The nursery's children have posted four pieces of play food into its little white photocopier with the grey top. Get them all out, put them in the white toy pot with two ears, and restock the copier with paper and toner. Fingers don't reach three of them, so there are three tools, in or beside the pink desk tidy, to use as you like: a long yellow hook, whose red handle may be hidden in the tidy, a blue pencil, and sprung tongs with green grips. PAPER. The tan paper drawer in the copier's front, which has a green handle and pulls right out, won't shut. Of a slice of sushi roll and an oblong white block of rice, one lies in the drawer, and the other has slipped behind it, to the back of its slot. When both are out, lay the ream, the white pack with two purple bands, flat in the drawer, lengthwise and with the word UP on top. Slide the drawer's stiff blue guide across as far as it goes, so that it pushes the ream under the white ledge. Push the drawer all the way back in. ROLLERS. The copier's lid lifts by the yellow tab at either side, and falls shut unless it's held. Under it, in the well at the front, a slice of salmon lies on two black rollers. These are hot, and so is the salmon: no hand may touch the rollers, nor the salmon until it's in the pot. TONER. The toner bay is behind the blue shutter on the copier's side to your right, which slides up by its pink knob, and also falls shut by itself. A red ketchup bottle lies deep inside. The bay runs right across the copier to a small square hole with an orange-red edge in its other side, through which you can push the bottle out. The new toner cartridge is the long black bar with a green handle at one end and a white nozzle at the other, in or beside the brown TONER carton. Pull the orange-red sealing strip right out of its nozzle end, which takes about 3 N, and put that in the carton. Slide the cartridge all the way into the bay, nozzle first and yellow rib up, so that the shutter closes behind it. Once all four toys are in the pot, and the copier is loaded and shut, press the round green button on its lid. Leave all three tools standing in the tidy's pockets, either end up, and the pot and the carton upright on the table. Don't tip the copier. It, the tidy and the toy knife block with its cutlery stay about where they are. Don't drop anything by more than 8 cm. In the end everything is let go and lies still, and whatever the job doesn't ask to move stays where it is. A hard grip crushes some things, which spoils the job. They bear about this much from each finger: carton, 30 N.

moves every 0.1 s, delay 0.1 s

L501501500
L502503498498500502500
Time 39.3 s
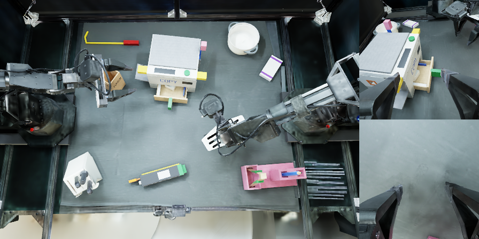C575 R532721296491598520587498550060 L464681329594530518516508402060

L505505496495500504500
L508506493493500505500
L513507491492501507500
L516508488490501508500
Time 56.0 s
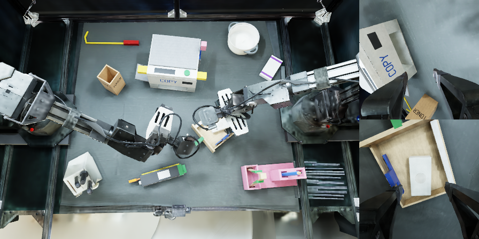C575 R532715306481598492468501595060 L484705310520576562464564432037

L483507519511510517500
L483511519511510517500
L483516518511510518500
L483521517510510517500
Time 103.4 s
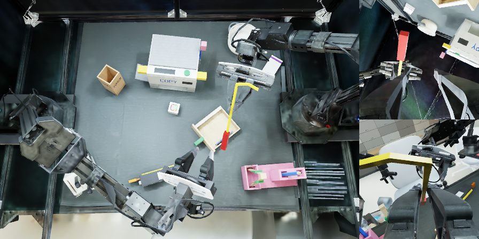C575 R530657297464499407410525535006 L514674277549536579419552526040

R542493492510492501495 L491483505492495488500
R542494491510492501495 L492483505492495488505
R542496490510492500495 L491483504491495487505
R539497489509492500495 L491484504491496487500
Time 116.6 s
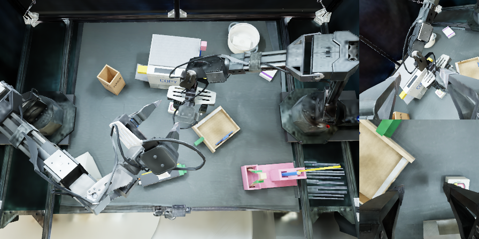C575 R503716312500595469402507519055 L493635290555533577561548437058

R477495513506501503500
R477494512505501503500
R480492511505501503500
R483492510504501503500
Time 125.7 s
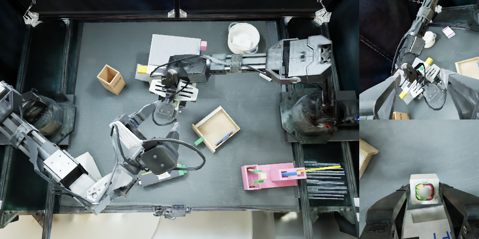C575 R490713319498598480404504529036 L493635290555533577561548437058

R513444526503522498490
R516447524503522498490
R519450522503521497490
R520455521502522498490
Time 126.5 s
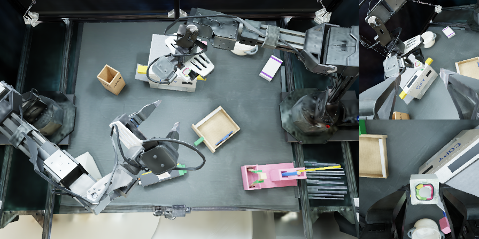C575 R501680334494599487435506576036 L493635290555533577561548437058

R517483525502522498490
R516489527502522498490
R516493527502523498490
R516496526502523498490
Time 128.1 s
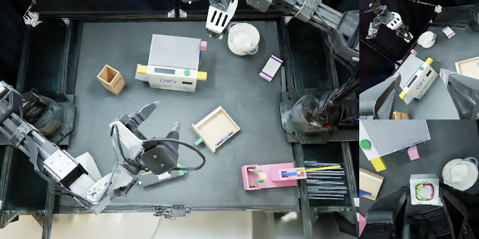C575 R525670366493600503543500590036 L493635290555533577561548437058

R522505520502522498490
R523505520502522498490
R523505520502523499490
R524505519502523499490
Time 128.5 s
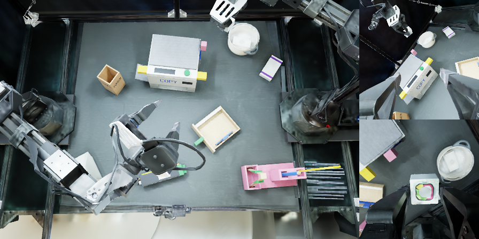C575 R532670372494600507567499574036 L493635290555533577561548437058

R524506518502522499490
R524510518502522499490
R523514519502522499490
R522520520502522499490
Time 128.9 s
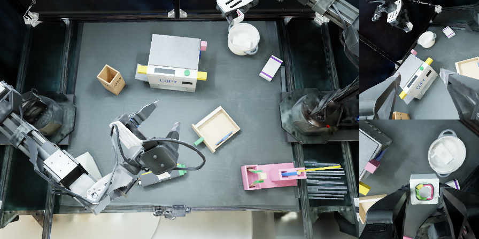C575 R540670378495599511585498552036 L493635290555533577561548437058

R522525521503522499490
R521532522503522499490
R520537523503522499490
R515528516501514498490
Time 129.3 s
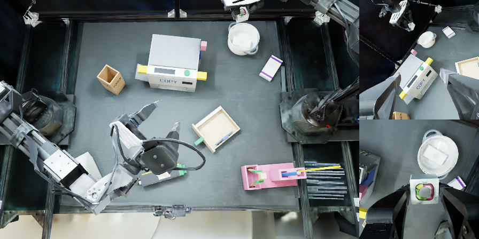C575 R546677384497599515597499526036 L493635290555533577561548437058

R513532515500512498490
R513540517500514498490
R514542517500514497490
R517544515500514497490
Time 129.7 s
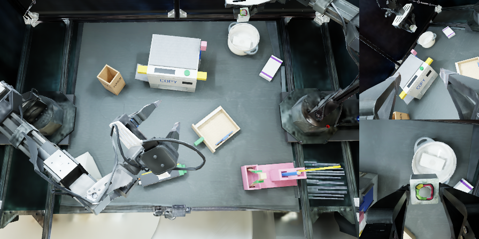C575 R550684389498598518600500507036 L493635290555533577561548437058

R518545513500513497490
R518545511500513498490
R514535508500508497490
R513530506500507498490
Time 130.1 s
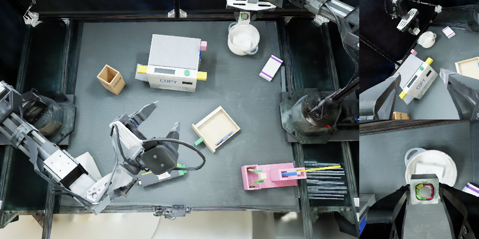C575 R554695394500598520600501490036 L493635290555533577561548437058

R513529503499506498490
R514529503498506497490
R513526503499505497490
R511524502499504497490
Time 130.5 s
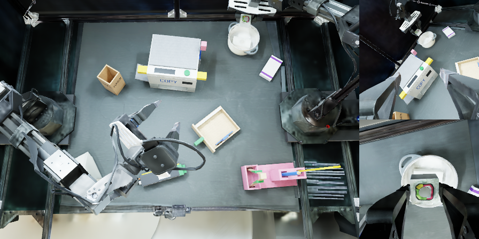C575 R557700395501598521598503482036 L493635290555533577561548437058

R510522501499503497490
R510520501498503497490
R509519501498502497490
R509519500498502497490
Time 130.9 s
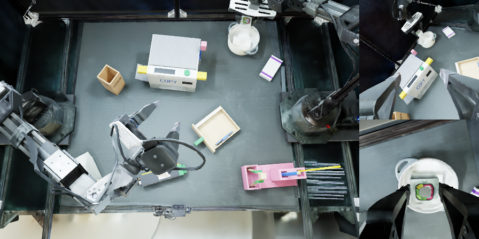C575 R558704396502598521597503478036 L493635290555533577561548437058

R509518500498502497490
R510518500498502497490
R509516501498501497490
R508515500498500497490
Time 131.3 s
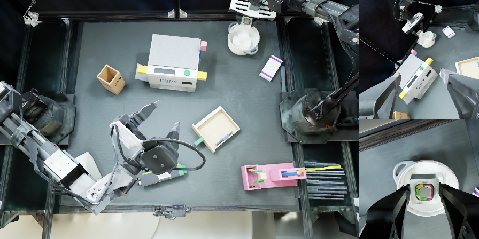C575 R559705396502598521597504475036 L493635290555533577561548437058

R507514499498500497490
R507514498498500497490
R506513499498500497490
R507513499498499497490
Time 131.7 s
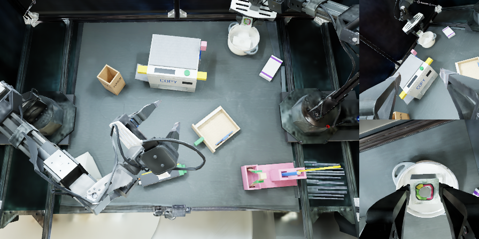C575 R559706396502598521597504474036 L493635290555533577561548437058

R505509499
R504506499
R501503500
hold
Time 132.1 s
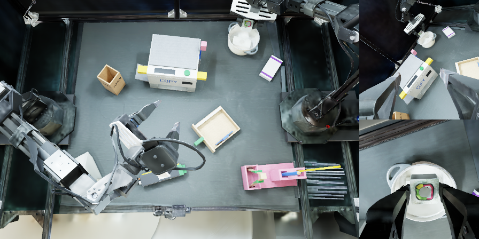C575 R561709396504598520597501474036 L493635290555533577561548437058

hold
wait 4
R500505498
R500511497
R500514497
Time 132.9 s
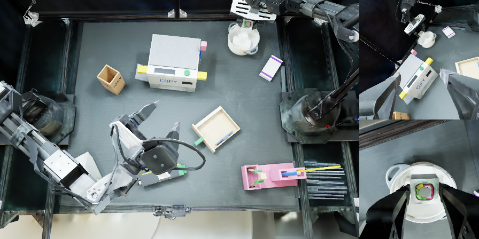C575 R561710396504598520597501475036 L493635290555533577561548437058

R500515498
R500515498
R499515499
R500516499
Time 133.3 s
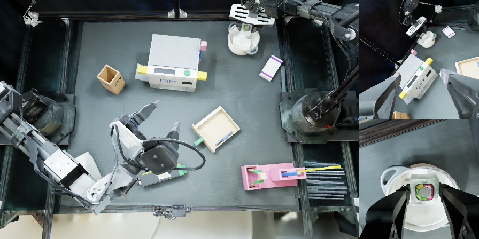C575 R561715396504598520597501476036 L493635290555533577561548437058

R500516499
R499510499
R500504499
R499501499500501500514
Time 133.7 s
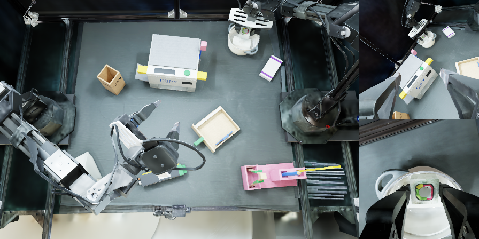C575 R561719396504598520597501476036 L493635290555533577561548437058

R500501498500501500507
R499501498500501500505
hold
hold
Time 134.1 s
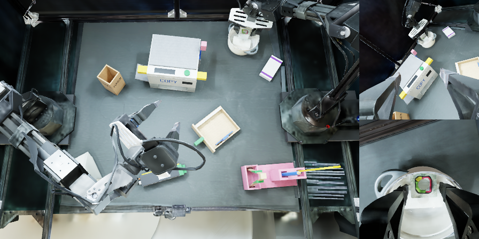C575 R561720396504598520597501475043 L493635290555533577561548437058

hold
hold
R499490499
R499480499
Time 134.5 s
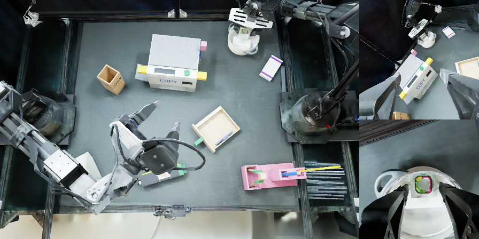C575 R561720395505598520597501474043 L493635290555533577561548437058

R498470501
R497463504
R503455492503503501513
R511449479505506500513
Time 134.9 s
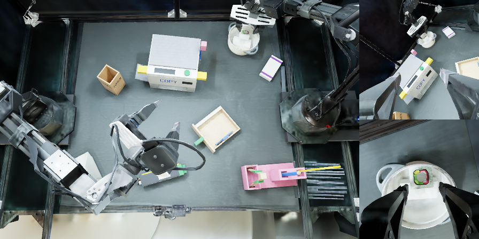C575 R563712394506598518596499473045 L493635290555533577561548437058

R515459469506508500512
R519477465505508499505
R519489467504507499500
R519496468504507499500
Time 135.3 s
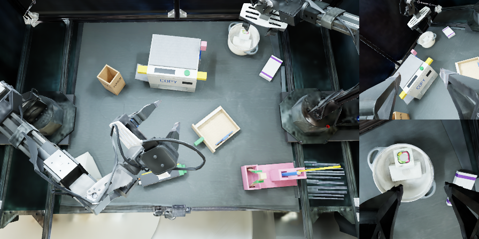C575 R568701384509597523593500464059 L493635290555533577561548437058

R519501466504507499500
R520503465504507498500
R513502477503504499500
R513508479502504498500
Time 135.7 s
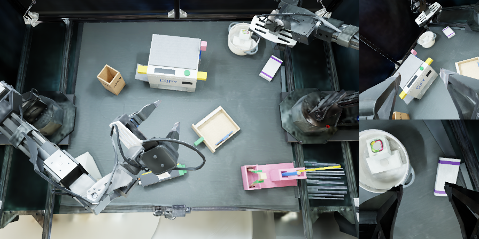C575 R575701372512596526589501455059 L493635290555533577561548437058

R516516476502506498500
R516518473503506498500
R510511483502503499500
R507513489501501499500
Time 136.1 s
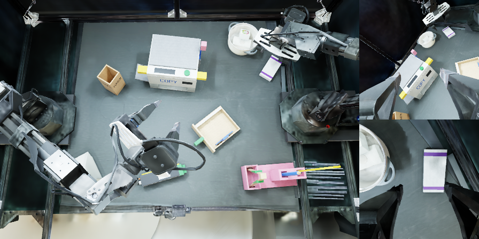C575 R580706364515595527585501448059 L493635290555533577561548437058

R507516491501502499500
R506517491
R505514492501501499500
R504512493
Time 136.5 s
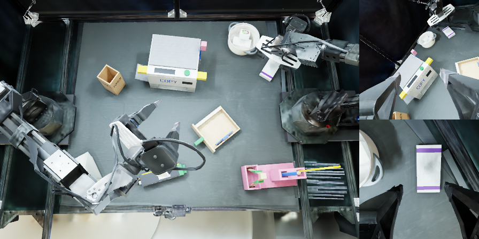C575 R582711360516594529584502446059 L493635290555533577561548437058

R504510494500501498500
R504509496
R503508496
R503508496
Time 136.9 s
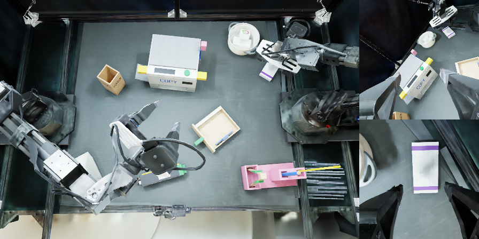C575 R583714359517594529583503444059 L493635290555533577561548437058

R503507497
R504507497
R503507497499501498500
R503506497
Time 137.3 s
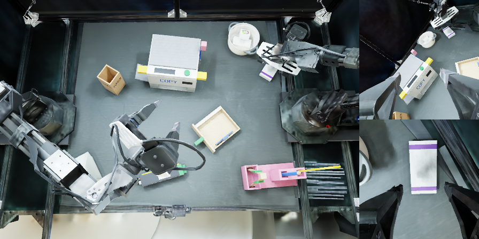C575 R584715358517594529583503444059 L493635290555533577561548437058

R503504498
R502503499
R502503499
R502503499
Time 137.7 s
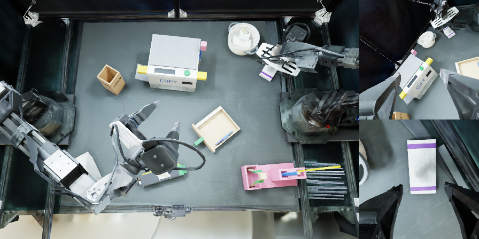C575 R584716357517594529582502444059 L493635290555533577561548437058

R501502500
hold
hold
hold
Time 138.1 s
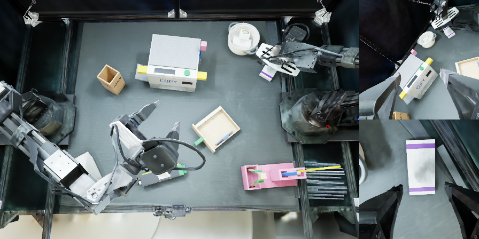C575 R584716357518594528583501444059 L493635290555533577561548437058

hold
R500508501
R500514501
R500514501
R501512501
R501511500
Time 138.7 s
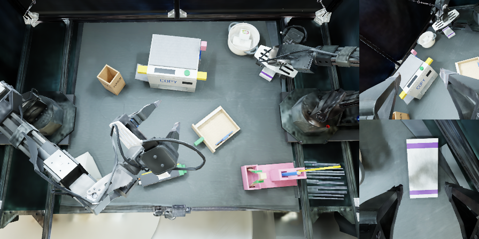C575 R584720358518594529583501444059 L493635290555533577561548437058

R501508500
R502507500
R502507500
R502508499
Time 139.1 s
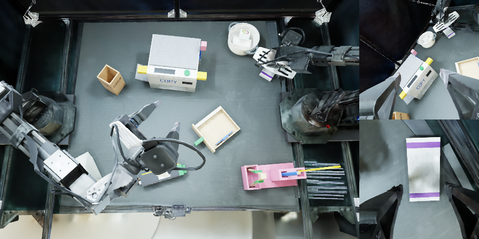C575 R584723358518594529583501444059 L493635290555533577561548437058

R502505499
R502505499
R502505499
R501506500
